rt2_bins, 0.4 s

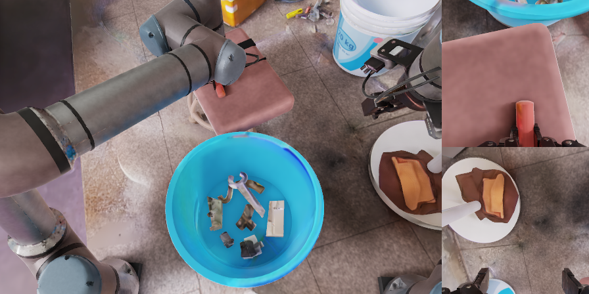R 353 -286 350, 31 -12 -94, -12 98 -16, 87. L 554 107 198, -1 0 -100, -29 96 0, 20. Camera -2 -11 874, 45 13 -88, 6 -99 -11

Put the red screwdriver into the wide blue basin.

0 128 128 128 128 128 128 1 111 126 166 128 128 127 255
